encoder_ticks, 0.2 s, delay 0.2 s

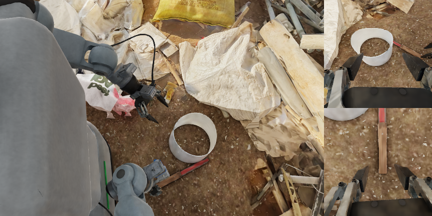R joints -34 62 -71 103 94 -9 68, 210 -6 60, 26 8 -96, 31 -95 0, 55. L joints 115 -50 -39 -120 -16 15 25, 278 211 226, 58 -48 -66, -64 -77 0, 79. Camera 196 -173 1008, 10 46 -88, 98 -21 0
1667,2756,1241,3223,3112,1949,2818,55,3351,1476,1601,680,1865,2214,2331,79

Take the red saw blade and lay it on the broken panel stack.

1648,2764,1241,3193,3100,1979,2806,56,3351,1476,1601,680,1865,2214,2331,78
